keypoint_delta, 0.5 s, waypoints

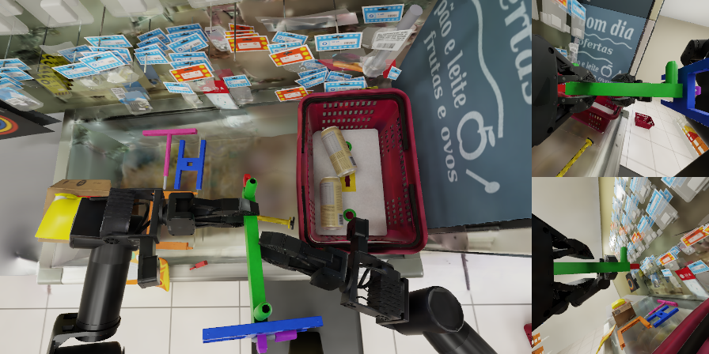R -76 529 -3, -92 -18 34, -30 89 -34, 46. L -101 542 58, 94 35 5, -31 88 -35, 29. Camera 882, -13 96 24, 99 13 0

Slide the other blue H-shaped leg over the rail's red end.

R477494508502495501499503499 L500500500509475510491526490
